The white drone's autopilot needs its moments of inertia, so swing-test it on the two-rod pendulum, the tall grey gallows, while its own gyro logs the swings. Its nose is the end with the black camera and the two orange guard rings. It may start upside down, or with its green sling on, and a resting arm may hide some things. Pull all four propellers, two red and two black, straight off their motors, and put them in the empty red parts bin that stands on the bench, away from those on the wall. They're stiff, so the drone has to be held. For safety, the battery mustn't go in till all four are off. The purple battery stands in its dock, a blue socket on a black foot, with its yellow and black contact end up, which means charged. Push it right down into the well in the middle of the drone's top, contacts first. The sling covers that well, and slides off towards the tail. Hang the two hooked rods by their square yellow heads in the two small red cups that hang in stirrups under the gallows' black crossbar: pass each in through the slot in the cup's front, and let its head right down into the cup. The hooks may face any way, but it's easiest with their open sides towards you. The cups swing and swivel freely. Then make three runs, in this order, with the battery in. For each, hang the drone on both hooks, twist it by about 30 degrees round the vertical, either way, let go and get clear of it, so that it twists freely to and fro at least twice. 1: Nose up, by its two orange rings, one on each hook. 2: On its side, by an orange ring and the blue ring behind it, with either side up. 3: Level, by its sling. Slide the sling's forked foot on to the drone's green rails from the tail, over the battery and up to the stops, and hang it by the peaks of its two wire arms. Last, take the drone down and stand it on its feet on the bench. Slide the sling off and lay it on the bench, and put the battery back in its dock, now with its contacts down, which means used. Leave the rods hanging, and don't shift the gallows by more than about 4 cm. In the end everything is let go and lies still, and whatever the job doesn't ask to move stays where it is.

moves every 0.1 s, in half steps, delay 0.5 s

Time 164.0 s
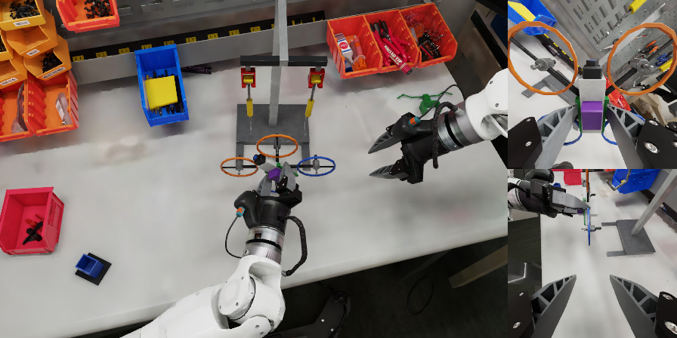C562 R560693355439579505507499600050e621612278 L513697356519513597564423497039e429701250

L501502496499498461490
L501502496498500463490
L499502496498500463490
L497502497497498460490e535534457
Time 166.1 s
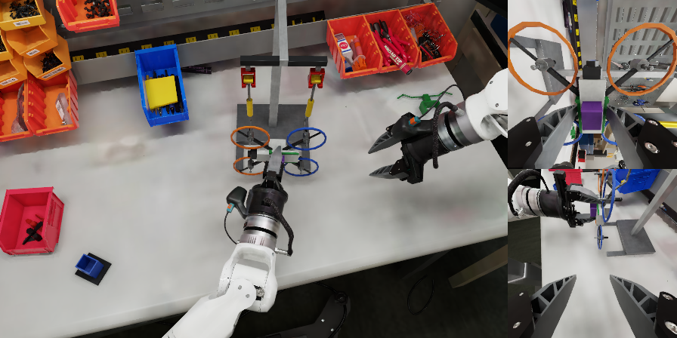C562 R560693355439579505507499600050e621612278 L514697366522500597500400500039e441715240

L501508504
L501508502
L502508500
L502506499
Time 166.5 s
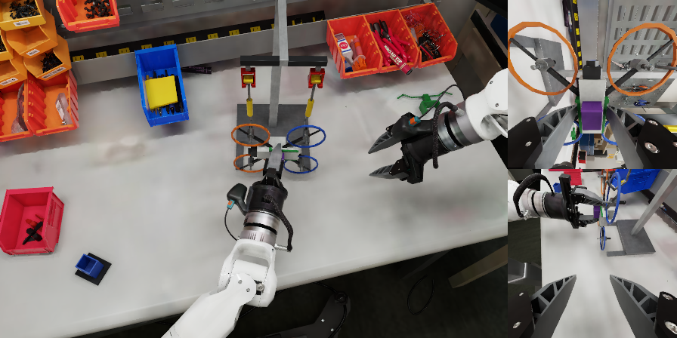C562 R560693355439579505507499600050e621612278 L514698368523499597500400499039e442716241

hold
hold
hold
hold
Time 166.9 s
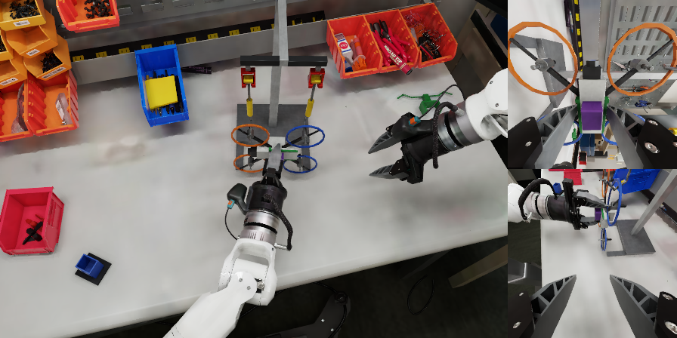C562 R560693355439579505507499600050e621612278 L514700369522499597500400499039e443716240

L502500499500516498490
L503500497500530498490
L483500502500532502490
L485500503500534502490
L483494504501534502504
L483496504501534502500
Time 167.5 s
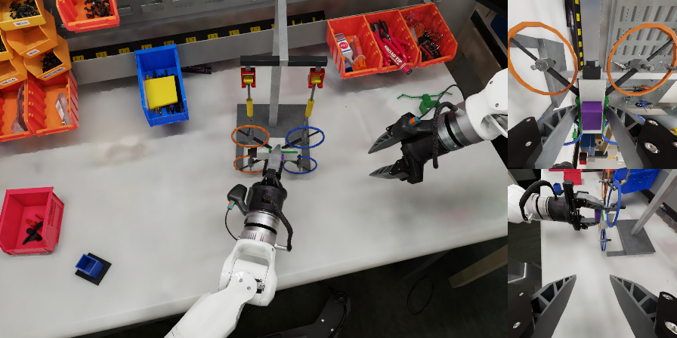C562 R560693355439579505507499600050e621612278 L515701369525499597499400499039e442716240

L482494506501534502500
L484494507502534500490
L484494508502518500490
L485496511
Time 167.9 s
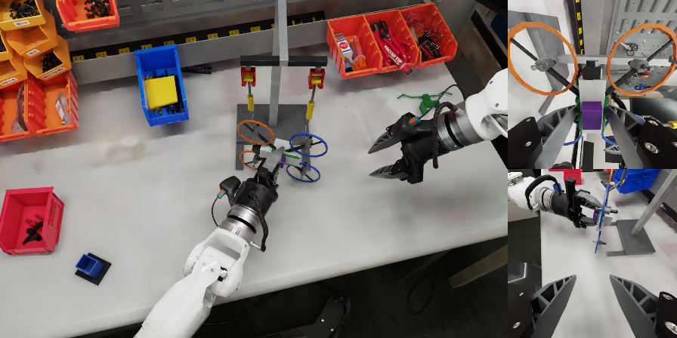C562 R560693355439579505507499600050e621612278 L516701367547499588498400500039e434711238

L490496498500500500540
L488498491500500500540
L461500464500498500529e478492456
L438506438498500501510
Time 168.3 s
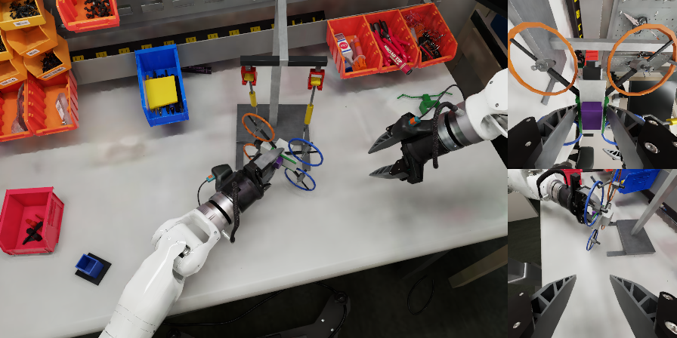C562 R560693355439579505507499600050e621612278 L515701367570499571499400500039e428705242

L426510429
L426510429
L427512427
L427514427
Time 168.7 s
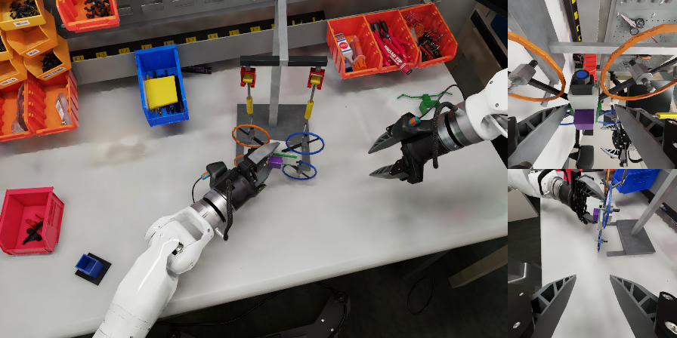C562 R560693355439579505507499600050e621612278 L512699365570498571499400499073e426703240

L457514457e480460452
L485514484e498492481
L499506496
L500506500
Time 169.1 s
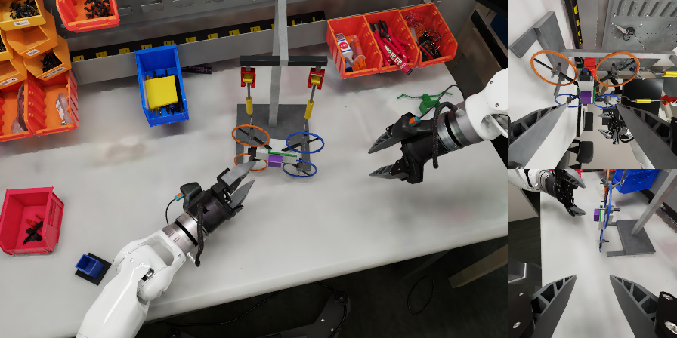C562 R560693355439579505507499600050e621612278 L498698352571498571498400499078e418695226

L500506500
L498504500
hold
hold
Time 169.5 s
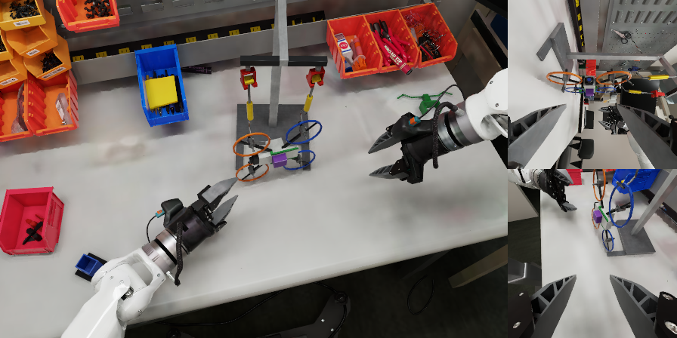C562 R560693355439579505507499600050e621612278 L491700344571499571499400500078e414688217

hold
hold
hold
hold
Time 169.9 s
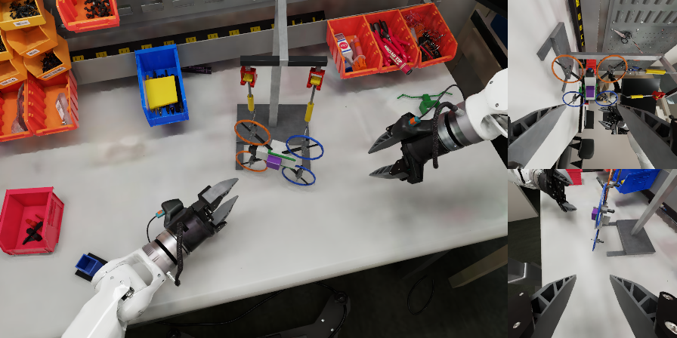C562 R560693355439579505507499600050e621612278 L491700344571499571499400500078e414688217

hold
hold
hold
hold
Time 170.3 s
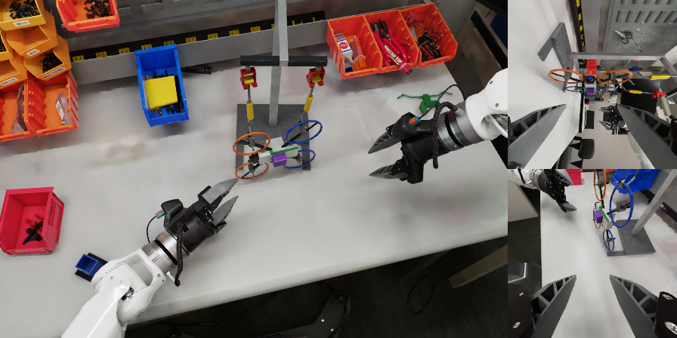C562 R560693355439579505507499600050e621612278 L491700344571499571499400500078e414688217

hold
hold
hold
hold
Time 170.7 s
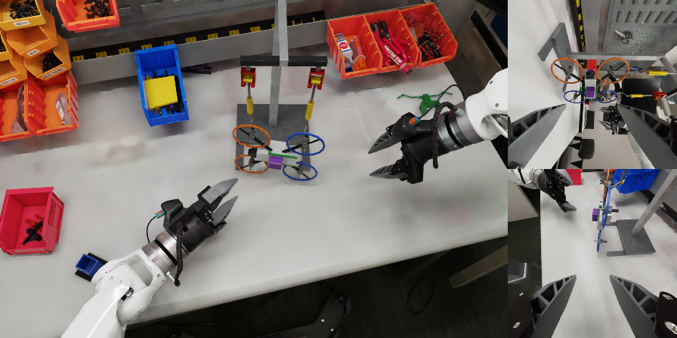C562 R560693355439579505507499600050e621612278 L491700344571500571499400500078e414688217

hold
hold
hold
hold
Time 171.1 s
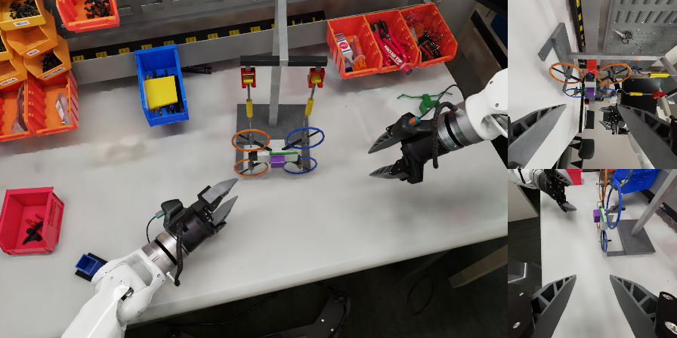C562 R560693355439579505507499600050e621612278 L491700344571500571499400500078e414688217

hold
hold
hold
hold
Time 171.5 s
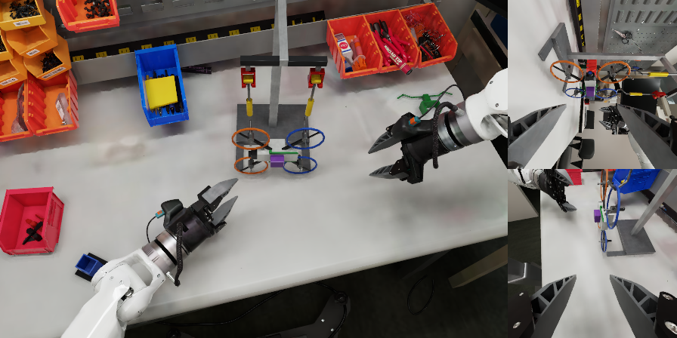C562 R560693355439579505507499600050e621612278 L491700344571500571499400500078e414688217

hold
hold
hold
hold
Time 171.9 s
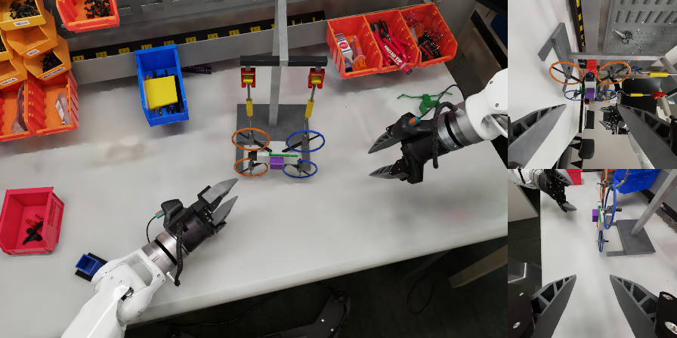C562 R560693355439579505507499600050e621612278 L491700344571500571499400500078e414688217

hold
hold
hold
hold
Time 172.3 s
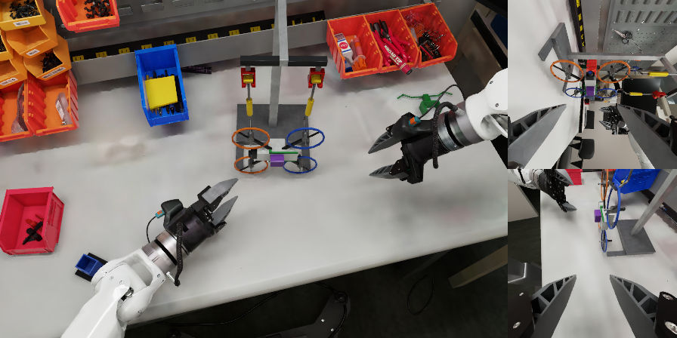C562 R560693355439579505507499600050e621612278 L491700344571500571499400500078e414688217

hold
hold
hold
hold
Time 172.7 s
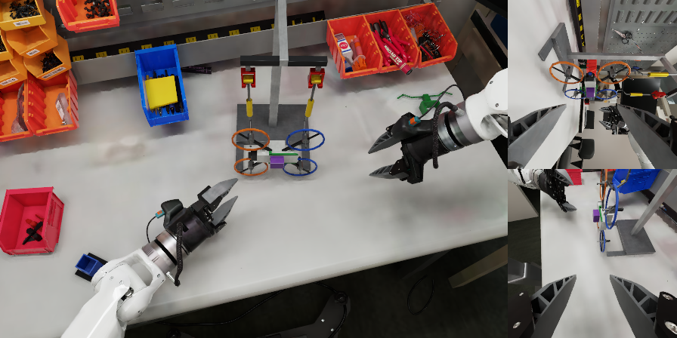C562 R560693355439579505507499600050e621612278 L491700344571500571499400500078e414688217

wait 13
L515500508500484500489
L529502515500470500489
L552500508500470498494
L551500510500470498500
L549498509500468498500
L549496509499468498500
L551494510499470496500
L551490512501470496500
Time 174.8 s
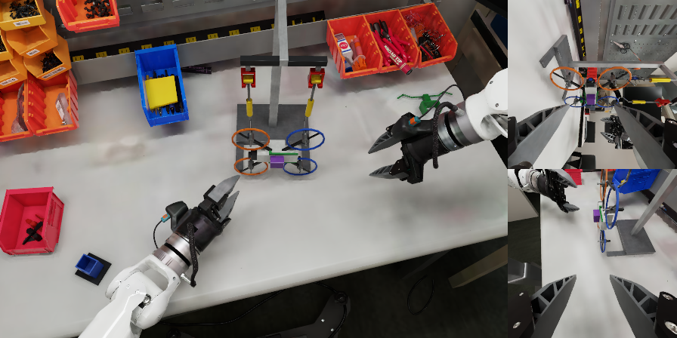C562 R560693355439579505507499600050e621612278 L493701347558500581501400500068e416692216

L550492514501470496500
L550492516501470496500e593566549
L544496525500474498500e592554546
L538496531500480498500
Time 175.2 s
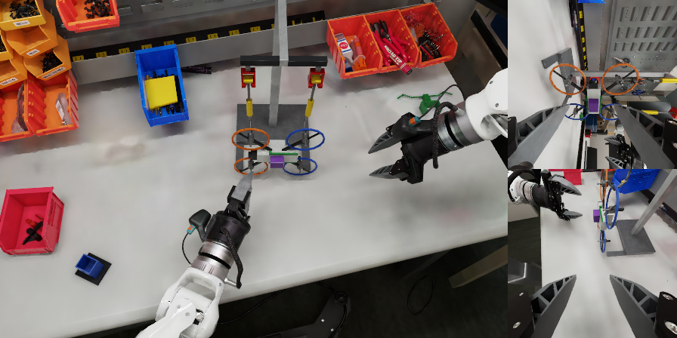C562 R560693355439579505507499600050e621612278 L500702351536502593502400501068e425704219

L528496539502486499500
L520496539502490499500e564522525
L511498531500494500500e555518511
L504500526
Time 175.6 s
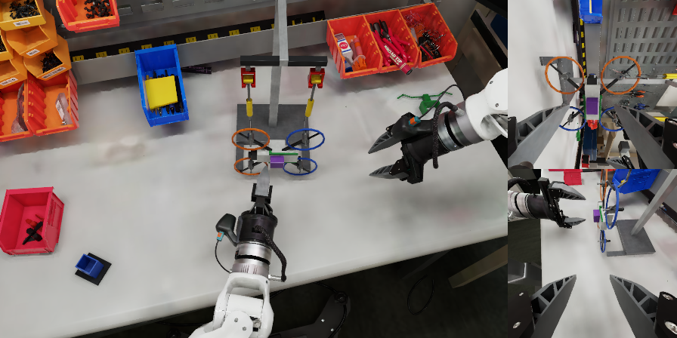C562 R560693355439579505507499600050e621612278 L506702354515501599501400501068e439716226

L499498522
L499496520
L500494518e524506504
L500496516e527506500
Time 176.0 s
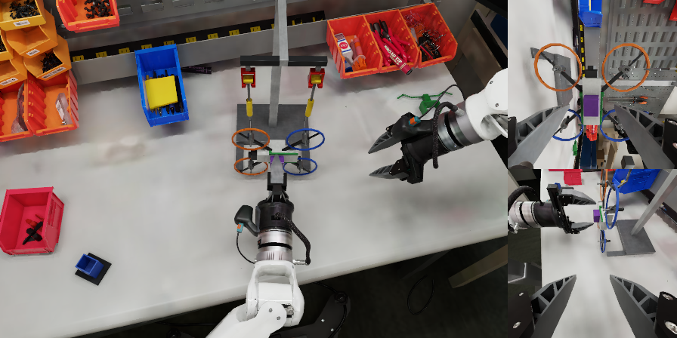C562 R560693355439579505507499600050e621612278 L512702361503501600501400501068e454722234

L499498514
L501498515
L501496513
L500494508502498500460
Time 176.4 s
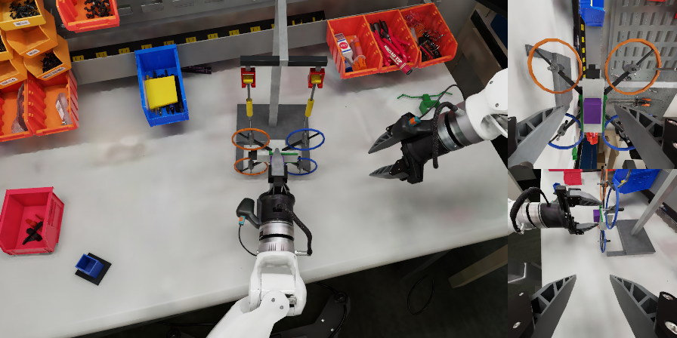C562 R560693355439579505507499600050e621612278 L513702366503501600501400501068e458723236

L500496502502498500460
L500494500502500500460
L502498500500500500462
L502498500500500500462
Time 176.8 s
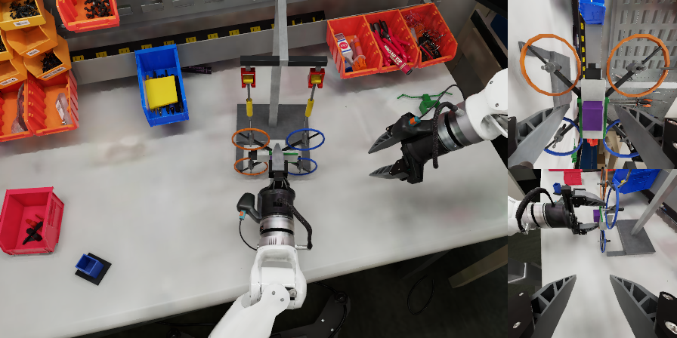C562 R560693355439579505507499600050e621612278 L513702368503501600500400501068e461724236

L500496500500500500462
hold
hold
hold
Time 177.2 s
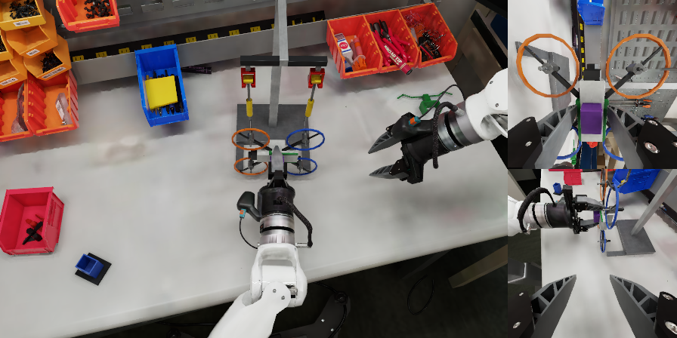C562 R560693355439579505507499600050e621612278 L512702369502501600501400501039e461724237

hold
R517508516498516500515 L500488498
R533516532498532500515 L499478496500502498490
R541522536498538500508 L499470496
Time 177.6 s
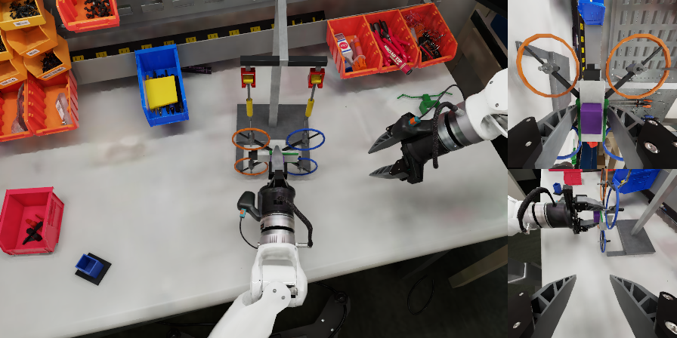C562 R560693355439579505507499600050e622612278 L513702369502501600500400501039e461724237

R539522536498538500500 L497470495
R535520533498536500500 L497478469500502500490
R534518531500534500500 L498488440500504502490
R524512522500524500500 L501498445
R526514522498526500500 L502498455500512508490e468496460
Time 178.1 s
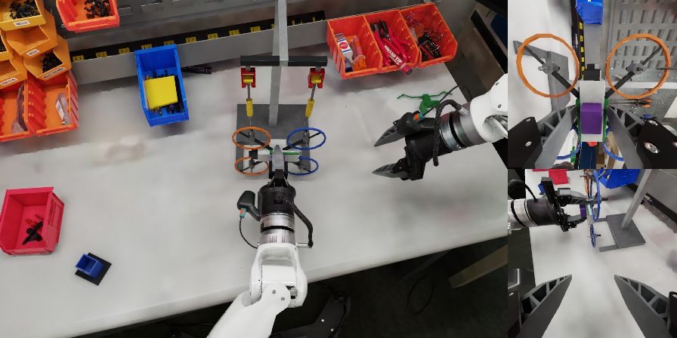C562 R565695360441579514522499598064e623613276 L513700369503502600500400502039e461724237

R533518532499534498500e515516495 L501494459500522516490e448486461
R539522536499538498500e519520496 L496492464499526520490
R533518536500536502500 L496488472501528523490
R535518537500536500500 L496484474503530523490
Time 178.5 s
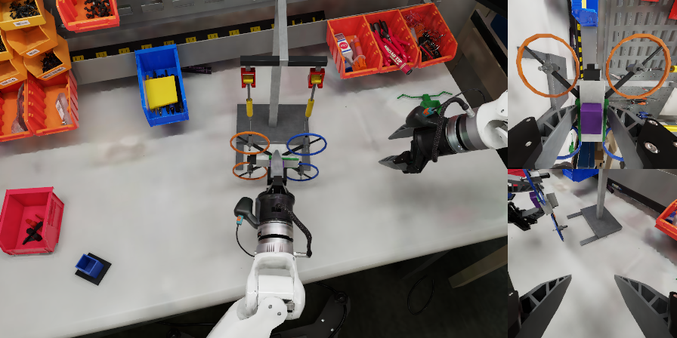C562 R571698367446580527544500590065e625614274 L512696363504502600501400502039e458724235

R536522537498538500500 L493480476502530525490
R535522535498536500500 L493480478502530525490
R535522535498536500500 L493480478502530525490
R536522537498538500500 L491480477502528525490
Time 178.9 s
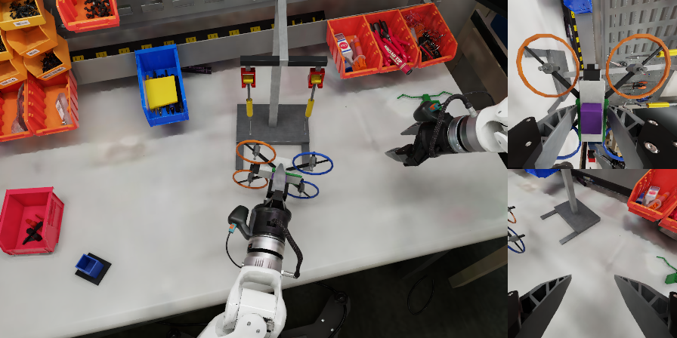C562 R579702373455581538564500577065e627616273 L514696354518504598511401502039e448721228

R536522539498538500500 L493480478503528523490
R540524540499534498500 L495480478503530523490
R541524543499532498500e493518531 L492482480502530525490
R544526547500526498500e492522535 L489482485503528523490
